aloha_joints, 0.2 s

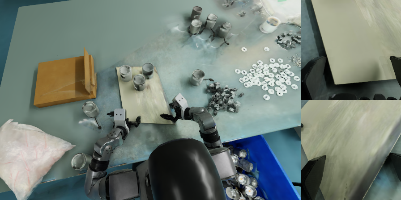R joints -15 -18 -3 -32 14 78 41, 266 -73 22, 47 66 -58, 62 -72 -31, 81. L joints -8 42 -4 -35 -76 56 27, 267 103 20, 67 -41 -62, -34 -91 24, 81. Camera 30 54 712, 40 -8 -91, -20 -98 0
[-0.134, 0.729, -0.073, -0.618, -1.323, 0.985, 0.470, 1.00, -0.269, -0.318, -0.056, -0.556, 0.250, 1.365, 0.718, 1.00]

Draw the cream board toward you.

[0.111, 0.757, -0.010, -0.858, -1.263, 0.909, 0.337, 1.00, -0.103, -0.353, -0.040, -0.739, 0.324, 1.313, 0.821, 1.00]
